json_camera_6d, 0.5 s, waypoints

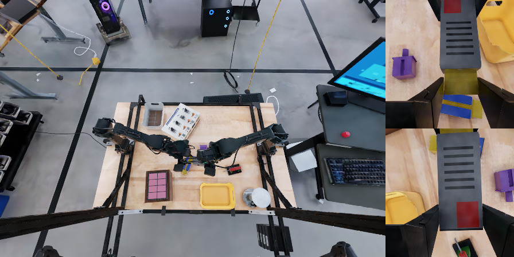R 85 190 896, -24 44 87, 18 -86 49, 44. L -15 181 915, 65 47 59, -18 86 -48, 35. Camera 1054, 0 -40 -91
{"right": {"position": [0.085, 0.190, 0.896], "rotation": [-0.956, -0.266, -0.125, 0.175, -0.857, 0.485], "gripper": 0.044}, "left": {"position": [-0.015, 0.181, 0.915], "rotation": [0.737, -0.209, -0.643, -0.178, 0.858, -0.482], "gripper": 0.035}}

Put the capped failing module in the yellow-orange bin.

{"right": {"position": [0.086, 0.190, 0.895], "rotation": [-0.956, -0.263, -0.127, 0.171, -0.857, 0.487], "gripper": 0.030}, "left": {"position": [-0.013, 0.182, 0.917], "rotation": [0.736, -0.210, -0.644, -0.177, 0.857, -0.483], "gripper": 0.021}}
